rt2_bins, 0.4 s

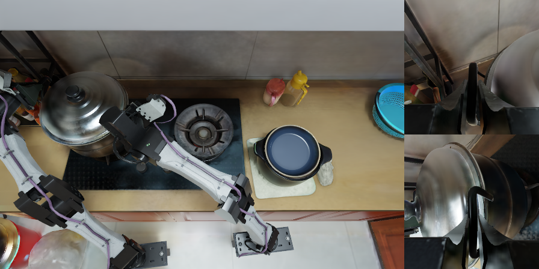R 413 210 297, 88 20 -43, -27 -53 -80, 10. L 545 494 320, 91 -40 -6, -41 -90 -15, 14. Camera 6 1 938, 44 -5 -90, -11 -99 1

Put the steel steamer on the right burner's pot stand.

0 128 128 128 127 129 128 255 128 128 128 128 128 128 255
